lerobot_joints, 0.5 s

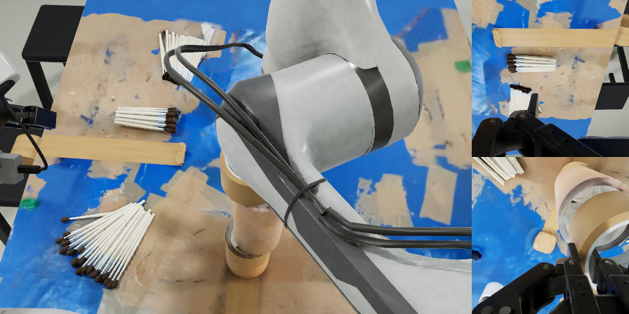R joints 13 -41 19 -134 11 100 4, 289 -70 424, 8 3 -100, -36 93 0, 13. L joints 2 -62 8 -160 4 126 6, 348 358 391, 46 1 -89, 1 100 1, 88. Camera -60 -23 993, 51 3 -86, 5 -100 0
{"right_j1.pos": 13.0, "right_j2.pos": -41.1, "right_j3.pos": 18.8, "right_j4.pos": -134.3, "right_j5.pos": 11.0, "right_j6.pos": 99.7, "right_j7.pos": 4.4, "right_grip.pos": 15, "left_j1.pos": 2.2, "left_j2.pos": -62.4, "left_j3.pos": 8.0, "left_j4.pos": -160.3, "left_j5.pos": 3.6, "left_j6.pos": 125.5, "left_j7.pos": 6.0, "left_grip.pos": 100}

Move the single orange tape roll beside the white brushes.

{"right_j1.pos": 13.1, "right_j2.pos": -42.3, "right_j3.pos": 18.6, "right_j4.pos": -135.6, "right_j5.pos": 11.0, "right_j6.pos": 101.2, "right_j7.pos": 4.1, "right_grip.pos": 0, "left_j1.pos": 2.2, "left_j2.pos": -62.4, "left_j3.pos": 8.0, "left_j4.pos": -160.3, "left_j5.pos": 3.6, "left_j6.pos": 125.5, "left_j7.pos": 6.0, "left_grip.pos": 100}
